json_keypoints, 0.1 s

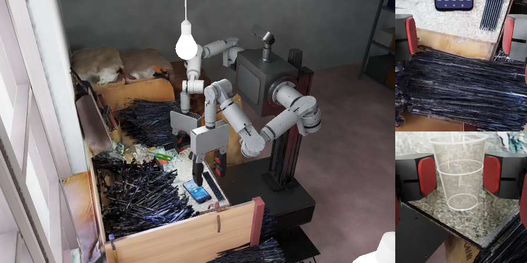R 422 -66 22, -1 -1 -100, 61 -79 1, 47. L 435 318 167, 0 3 -100, -99 -14 0, 106. Camera 922 1469 1288, -29 -77 -56, -94 35 0
{"right": {"points": [422.3, -64.3, 142.3, 401.3, -39.3, 22.0, 442.1, -92.6, 22.5]}, "left": {"points": [434.6, 314.2, 286.8, 372.2, 308.7, 166.6, 496.9, 326.6, 167.0]}}

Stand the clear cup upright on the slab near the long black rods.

{"right": {"points": [422.6, -64.2, 142.3, 400.8, -38.6, 22.0, 442.7, -93.4, 22.5]}, "left": {"points": [434.7, 314.2, 286.8, 372.3, 308.6, 166.6, 497.1, 326.5, 167.1]}}
